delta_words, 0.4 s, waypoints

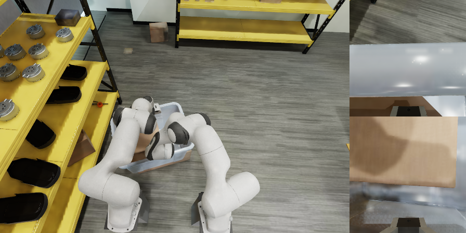R -96 1326 557, -22 97 3, 92 20 34, 0. L -188 1305 854, -6 98 17, 96 1 28, 0. Camera 1559, 2 84 55, 100 -2 0

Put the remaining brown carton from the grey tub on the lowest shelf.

R down 46 away 2 tipaway 1 open 1 L down 44 away 6 tipaway 1
